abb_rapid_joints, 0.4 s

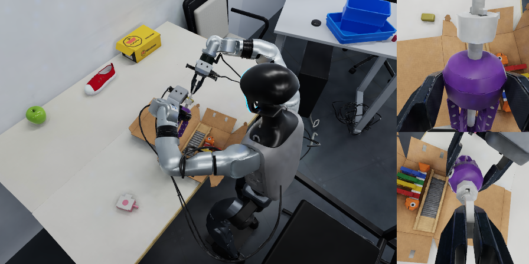R joints -112 -59 79 14 53 6 72, 307 -17 255, -5 70 -71, 87 38 31, 6. L joints -87 60 -49 -2 -40 52 -65, 303 49 190, 3 -64 -76, -100 -6 2, 57. Camera -145 516 958, 37 -46 -81, -78 -63 0
T_ROB_R: MoveAbsJ [-111.8,-59.5,78.9,13.9,52.9,6.2,71.8], vmax, fine, tool0;
T_ROB_R: g_MoveTo 5.6;
T_ROB_L: MoveAbsJ [-86.6,60.1,-49.0,-1.9,-40.2,52.1,-65.2], vmax, fine, tool0;
T_ROB_L: g_MoveTo 57.2;

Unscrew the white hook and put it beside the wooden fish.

T_ROB_R: MoveAbsJ [-113.4,-60.8,78.3,15.9,53.8,7.2,75.4], vmax, fine, tool0;
T_ROB_R: g_MoveTo 0.0;
T_ROB_L: MoveAbsJ [-86.7,60.1,-49.0,-1.7,-40.0,52.1,-65.2], vmax, fine, tool0;
T_ROB_L: g_MoveTo 39.6;
